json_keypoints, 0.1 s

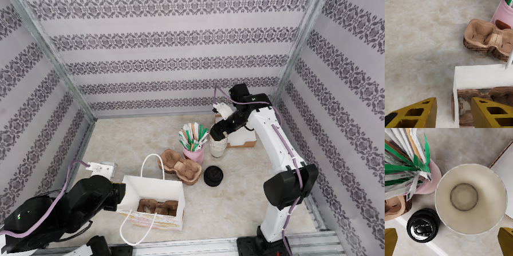R 400 -182 254, 31 31 -90, 61 -79 -7, 89. L 167 205 295, 69 -13 -72, -19 -98 -1, 31. Camera -65 -38 849, 63 -2 -77, -5 -100 -2
{"right": {"points": [363.2, -218.9, 362.3, 367.0, -138.5, 258.0, 433.0, -224.6, 250.7]}, "left": {"points": [84.5, 220.1, 381.2, 162.0, 180.0, 295.0, 171.6, 229.5, 295.4]}}

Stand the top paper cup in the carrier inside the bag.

{"right": {"points": [378.9, -226.2, 362.1, 380.0, -145.4, 257.8, 454.8, -225.2, 254.2]}, "left": {"points": [84.5, 220.1, 381.2, 162.0, 180.1, 295.1, 171.6, 229.4, 295.4]}}
